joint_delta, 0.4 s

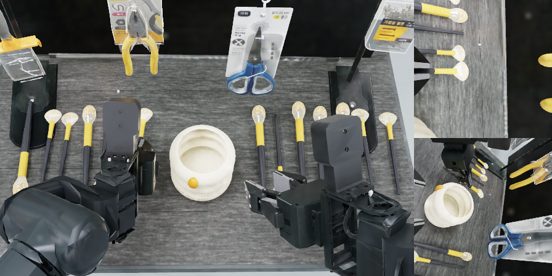R joints -3 -14 12 -125 -42 76 -11, 442 -61 194, 57 48 -66, 45 -86 -24, 38. L joints -20 19 -37 -78 49 30 34, 563 136 50, 73 -2 -68, -2 -100 1, 7. Camera 153 29 875, 47 -1 -88, 3 -100 3

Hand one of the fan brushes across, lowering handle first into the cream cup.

R387606484654348513473499 L702677499244405252404493
